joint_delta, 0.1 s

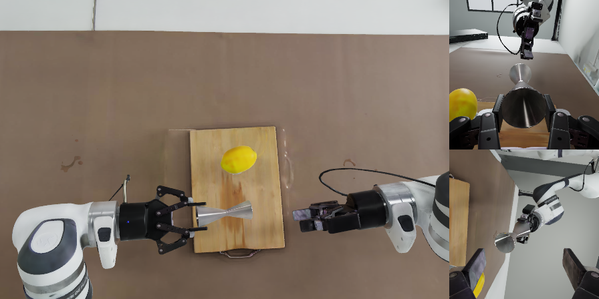R joints 12 -1 -13 -140 78 89 123, 407 -144 214, -16 98 -11, -15 9 98, 87. L joints 0 -6 -21 -146 -101 109 138, 415 50 185, 6 -98 -18, -100 -6 5, 47. Camera 462 12 856, 14 -2 -99, 0 -100 2

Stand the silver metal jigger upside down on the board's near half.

R503517509484554500511501 L487505492489429463560460
